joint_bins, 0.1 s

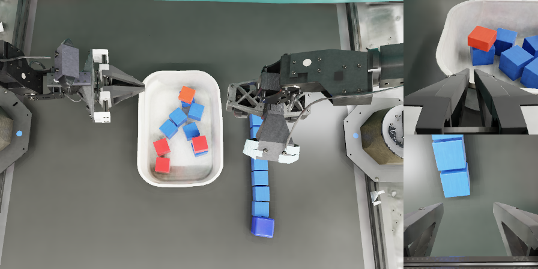R joints -6 0 29 -1 61 -90, 37 -144 96, 1 0 -100, 9 100 0, 44. L joints 27 15 69 22 -70 -3, 97 118 75, 10 -97 -24, -99 -11 1, 0. Camera -137 -4 677, 21 -3 -98, 1 -100 4

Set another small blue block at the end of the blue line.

131 146 102 128 136 150 203 128 129 128 127 127 128 0
